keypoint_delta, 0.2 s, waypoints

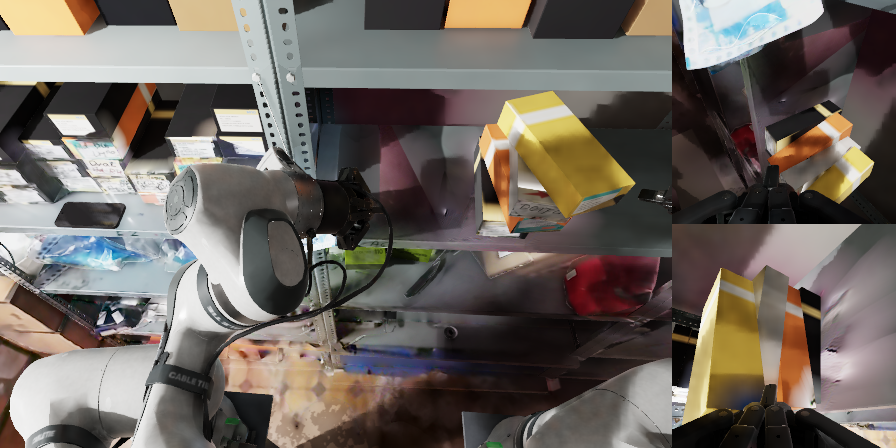R 545 602 456, -62 47 63, 58 82 -3, 0. L 48 555 401, 61 66 44, 5 -58 81, 0. Camera 806, -2 83 56, 100 3 0

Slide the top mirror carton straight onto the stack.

R510514535488467502482470503 L583528516522468504520468517
